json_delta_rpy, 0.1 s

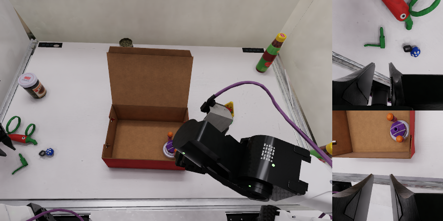R 166 -61 201, 58 24 -77, -11 -92 -37, 28. L 219 460 94, 8 6 -99, 66 -75 1, 27. Camera -1 5 702, 51 -4 -86, -2 -100 4

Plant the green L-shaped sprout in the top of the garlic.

{"right": {"position": {"x": 0.7, "y": 0.3, "z": 0.1}}, "left": {"position": {"x": 0.5, "y": 0.3, "z": -3.1}, "rotation": {"roll": -0.1, "pitch": 0.1, "yaw": -0.1}, "grip": 0.29}}
